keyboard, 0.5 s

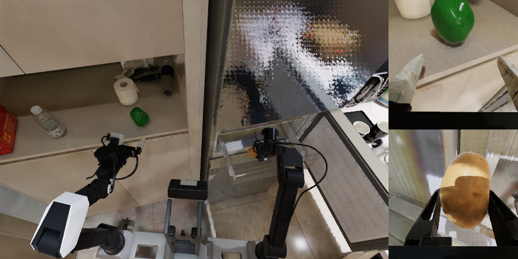R 326 979 530, -9 89 44, 19 45 -87, 54. L -270 732 463, 21 23 95, 98 1 -22, 100. Camera 1048, 0 82 57, 100 1 0

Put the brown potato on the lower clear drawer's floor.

R> d2 f18 w2 x40
